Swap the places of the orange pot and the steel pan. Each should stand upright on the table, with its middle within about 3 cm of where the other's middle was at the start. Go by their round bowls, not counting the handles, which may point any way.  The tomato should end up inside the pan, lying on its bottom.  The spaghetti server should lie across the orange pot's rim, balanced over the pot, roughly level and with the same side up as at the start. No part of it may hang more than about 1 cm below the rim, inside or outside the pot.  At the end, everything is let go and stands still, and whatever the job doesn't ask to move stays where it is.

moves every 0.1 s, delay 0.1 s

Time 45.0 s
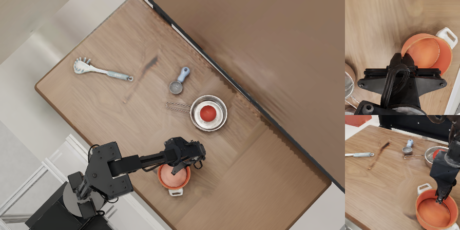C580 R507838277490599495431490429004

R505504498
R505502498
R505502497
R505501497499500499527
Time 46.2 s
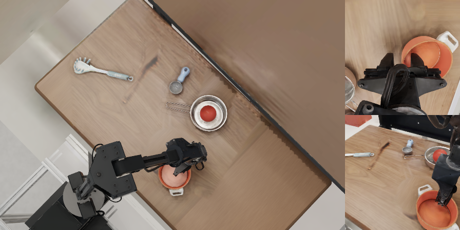C580 R508839276491599495431490428030

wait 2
R501492501
R502485501
R503480502
R503477502
R497480506500498499500
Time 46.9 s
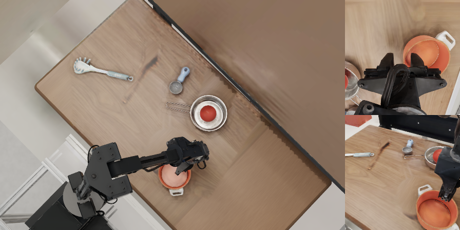C580 R510833277492600495431491428030

R492483510500496499500
R483488520501495499500
R476493528501493500500
R481497520500495501500
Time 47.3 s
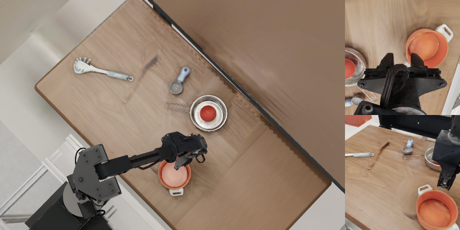C580 R507828282495600496435494424030

R479499519500495501500
R474500524500495501500
R470500530501493500500
R479500520501495501500
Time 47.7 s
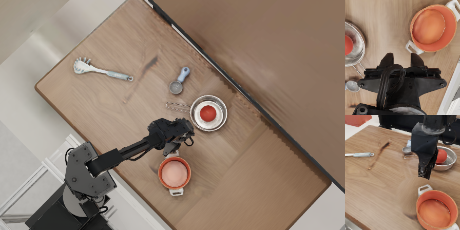C580 R499828291495600495440493420030

R479500519500494501500
R475501524500494500500
R470501530501493500500
R478501519501495501500
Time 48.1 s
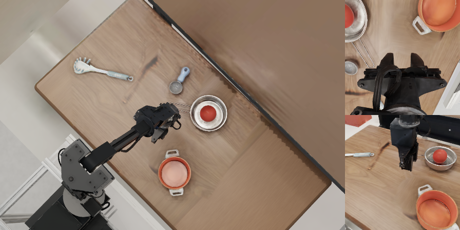C580 R492828300496600495446494416030

R478502518500495501500
R475502524500495501500
R470502530501492500500
R479502519500495501500
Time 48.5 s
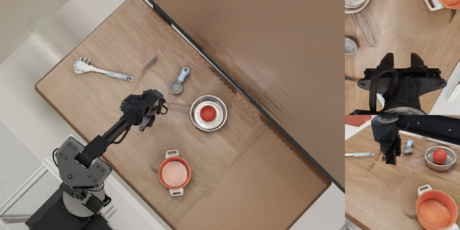C580 R484829307497600495453494412030

R480500521501495501500
R476500525501495500500
R470501530501493500500
R479501519500495501500
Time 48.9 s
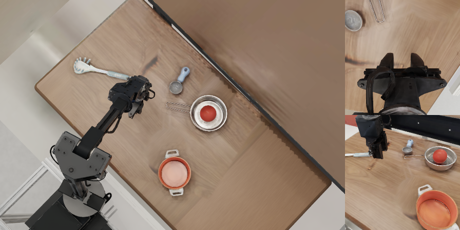C580 R476829317498600497460496408030

R479501519500495501500
R476501525501495501500
R470501530501493501500
R478501518500496501500
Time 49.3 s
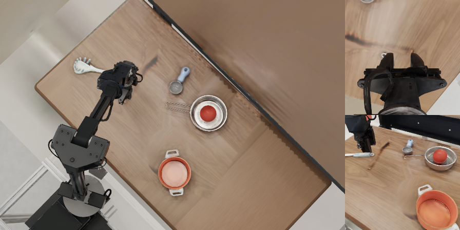C580 R470829326499600499466499406030

R478502516499496501500
R478502519499496501500
R477503520500496501500
R484502510
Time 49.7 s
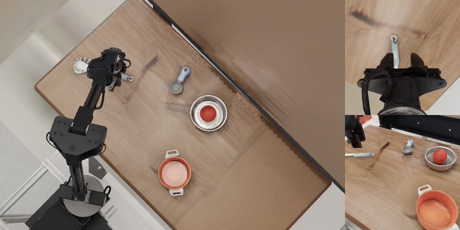C580 R463830334499600500472500404030

R487505507499498501500
R488508508499498501500
R487509507499498501500
R490505504
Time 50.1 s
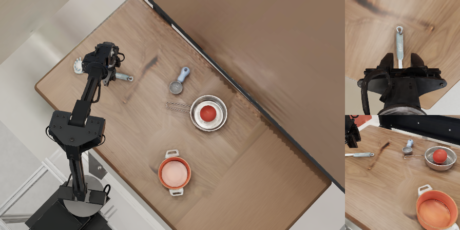C580 R460832337499600499475498403030

R493505502
R494507501
R494508500499500500500
R495507500
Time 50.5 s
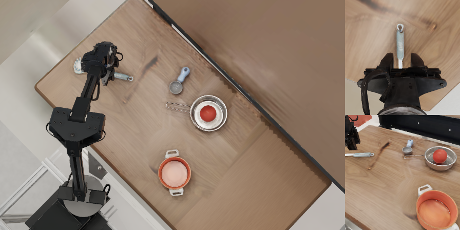C580 R460834337499600498475498403030

R494508500
R495508500
R495505499
R495503498
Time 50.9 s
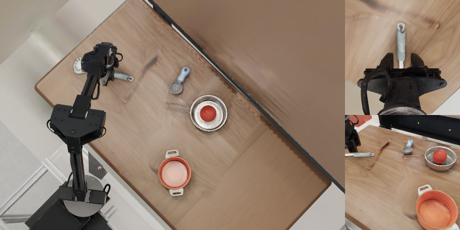C580 R460837337499600498475498403030

R495501499
R495501499
R495501498
R495501498
R496501499
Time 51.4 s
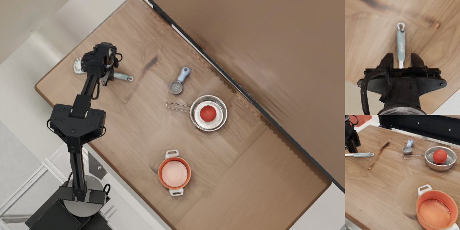C580 R459837337499600498475498403030

hold
hold
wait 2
R499504500500499501500
R498508499
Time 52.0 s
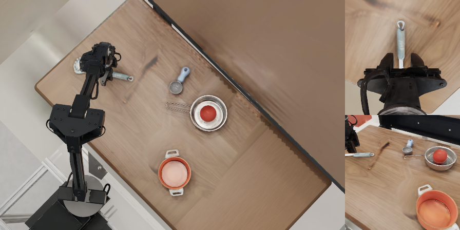C580 R459837338499600499475499403030

R498510499
R499509499
R498507497
R499507497
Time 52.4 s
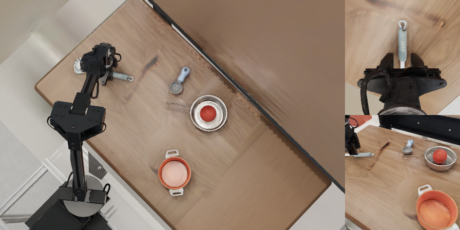C580 R458840338499600499476499403030

R499508498
R499507498
R499507497
R499507498
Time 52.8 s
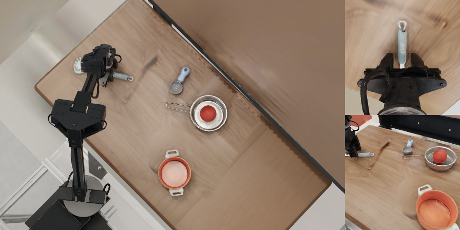C580 R458842338499600499476499403030

R499505497500500500470
R499502497499500500470
R500501497499500500484
R500500498500500500490
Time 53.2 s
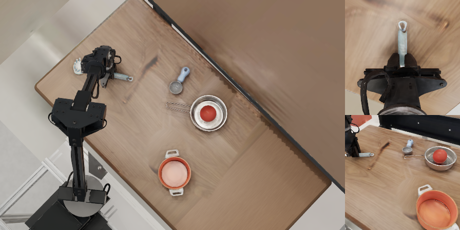C580 R458843338499600500476499403011

R500500498499500501490
R500500498499500501490
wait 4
R500493500
R501486500
R505483496
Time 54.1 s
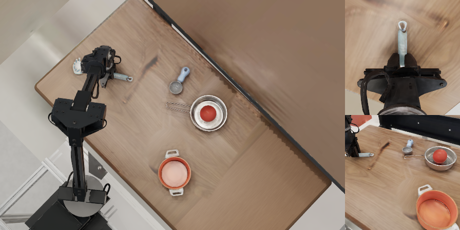C580 R458842337498600499476498403011

R509481492
R515484482
R522487474
R522490477
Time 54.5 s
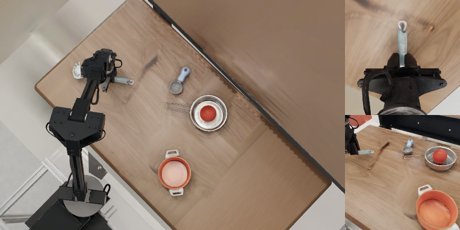C580 R462837329498600497478497403011

R521492477
R522492474
R525491472
R517493484
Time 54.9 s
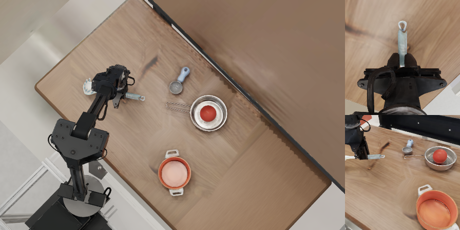C580 R469835319498600496479496402011

R517494484
R520493477
R525492471
R518494483502502499490
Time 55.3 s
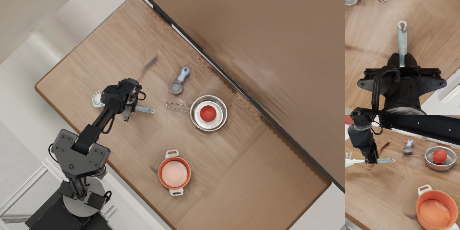C580 R476833310497600497479496402011

R517494483502502499490
R520493477
R525492471501502498490
R517494482501503498490
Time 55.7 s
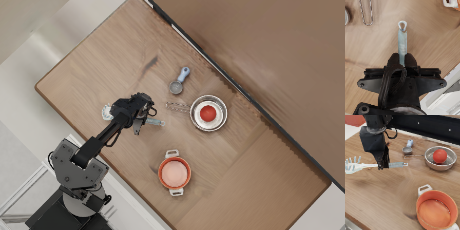C580 R482831302497600498479498402011

R517494481
R521493475
R525492469
R516494480
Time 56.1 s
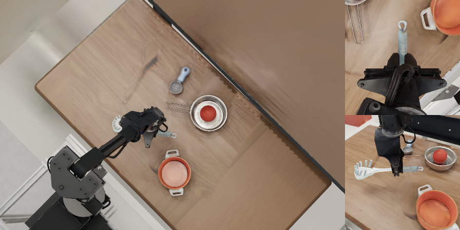C580 R490829293499600500478500402011

R516495479
R519494474
R524493468
R516494479
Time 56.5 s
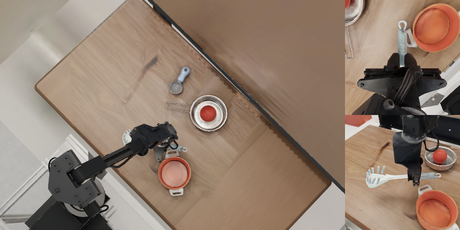C580 R496828284498600499479499402011

R516494479
R520493477
R522493476
R518494481
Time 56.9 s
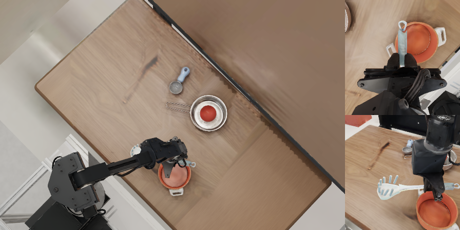C580 R501827276498600499478499402011

R513495487
R511499490
R510502491
R510502491
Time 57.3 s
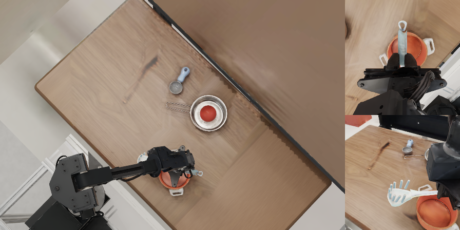C580 R504827271497600499478499403011

R509502492
R508503495
R506505498
R506505499
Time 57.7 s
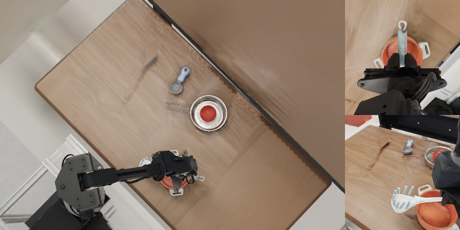C580 R505829269497600499477498403011

R505505499
R504503499
R504500499
R503499499
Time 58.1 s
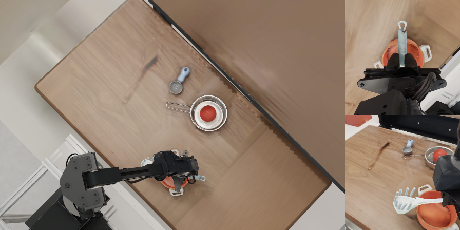C580 R505830269497600499477499403011

R503500499
R504499499
R504499499
R502499499
R502499500
hold
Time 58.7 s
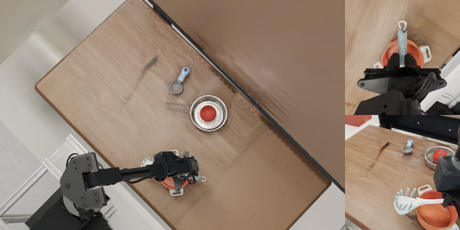C580 R506830269497600499477499403011

hold
R501503499
R501506498
R501505499
R500505500
R500506500
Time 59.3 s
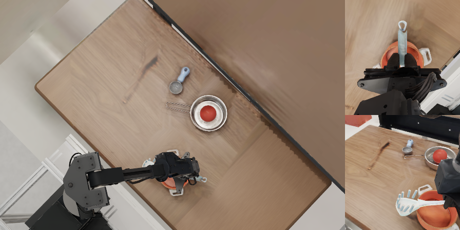C580 R507832269498600499477499403011

R499507500
R498507500
R498505500500500501518
R498502500500500501518
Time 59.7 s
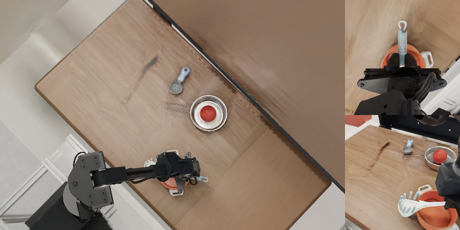C580 R507834269499600500477499403014

R499500500500500501514
hold
R498501500
R498501499
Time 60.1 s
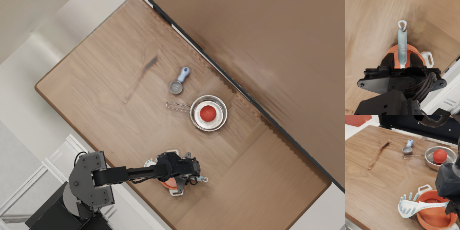C580 R507834269499600500477499403028

R499500500
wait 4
R500493500
R502486500
R502479501
R506474502
R503476506500500498529
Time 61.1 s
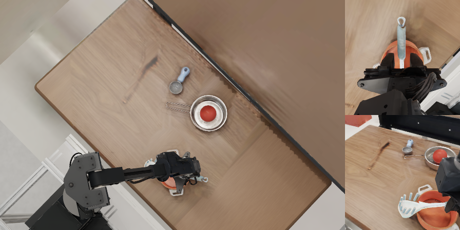C580 R507828269496600499477498403028

R501478510500500497529
R496479519500500498516
R494480526
R495484524500497498500
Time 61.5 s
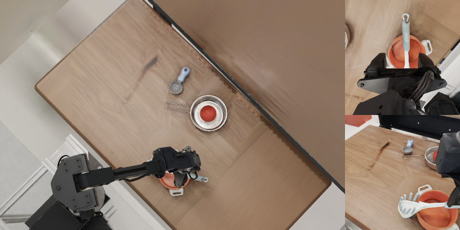C580 R505821274496600500474499403055

R496487520500497498500
R496489518
R496490516
R496491514
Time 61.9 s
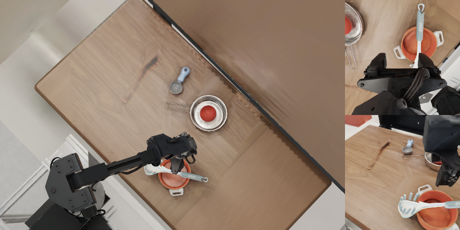C580 R503818281496600500475499403055

R498492511
R498493510
R498493509
R498494509
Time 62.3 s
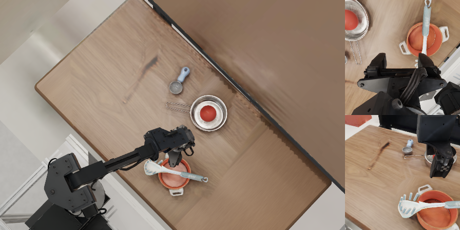C580 R502817284496600500475499403055

R498493509
R499494507
R499495505
R500496503
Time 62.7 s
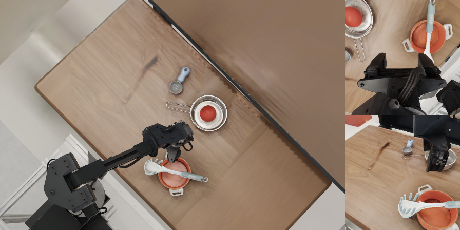C580 R502816286497600500475499403055

R500496503
R500496503
R500497502
R500497501
R501498501
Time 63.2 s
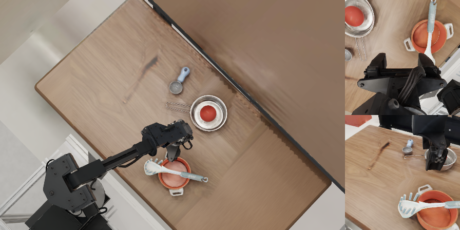C580 R502815286497600500476500403055

hold
hold
hold
hold
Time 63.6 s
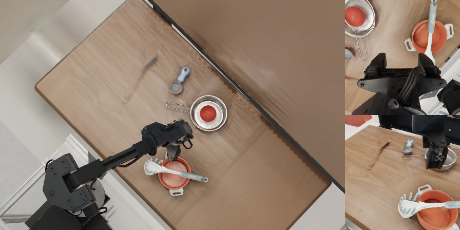C580 R502815287498600500476500403055

hold
hold
hold
hold
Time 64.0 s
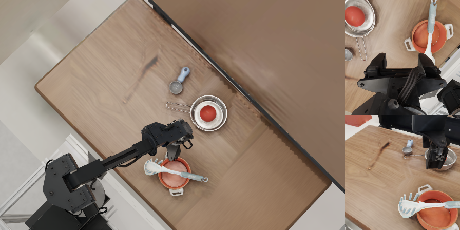C580 R502815287498600500476499403055

hold
hold
hold
hold
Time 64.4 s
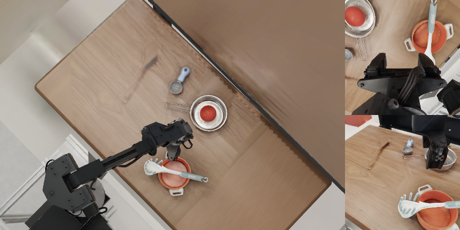C580 R502815287498600500476499403055

hold
hold
hold
hold
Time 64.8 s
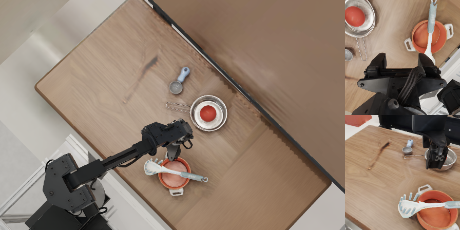C580 R502815287498600500476499403055

done
